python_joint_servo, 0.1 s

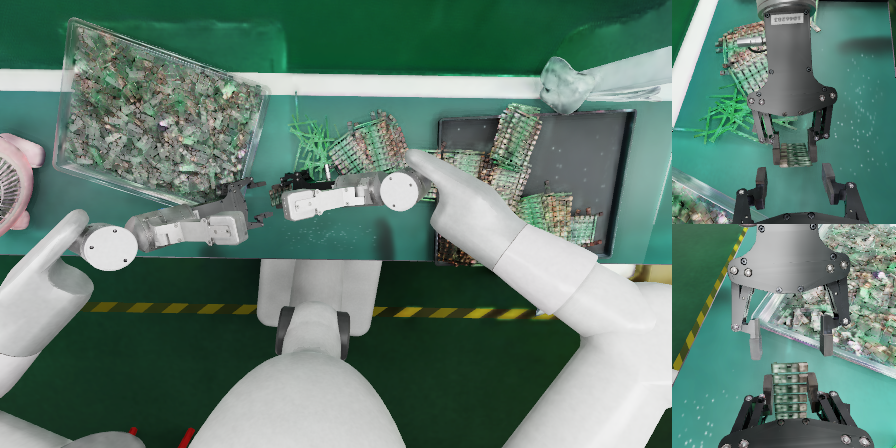R joints 75 28 -118 -87 57 -11 32, 296 96 80, -25 83 -50, 96 29 -1, 31. L joints 8 68 22 -123 -29 26 -38, 287 134 109, 20 -67 -72, -96 -29 0, 52. Camera 418 8 725, -25 -4 -97, 13 -99 0
right.servo_j([1.305, 0.489, -2.068, -1.517, 0.999, -0.197, 0.562])
right.gripper.move(0.031)
left.servo_j([0.133, 1.192, 0.379, -2.150, -0.498, 0.455, -0.669])
left.gripper.move(0.052)

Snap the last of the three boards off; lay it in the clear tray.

right.gripper.move(0.000)
left.servo_j([0.116, 1.163, 0.405, -2.144, -0.473, 0.465, -0.668])
left.gripper.move(0.054)
